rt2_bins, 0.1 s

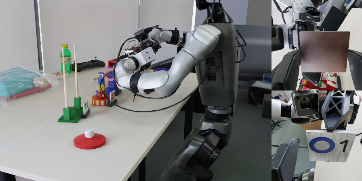R 248 -7 187, -18 97 -16, 87 8 -49, 66. L 243 10 179, -14 -99 6, -49 2 -87, 49. Camera -159 1178 400, 34 -90 -27, -93 -35 0

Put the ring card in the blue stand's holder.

0 128 128 128 128 128 128 143 128 128 128 128 128 128 138
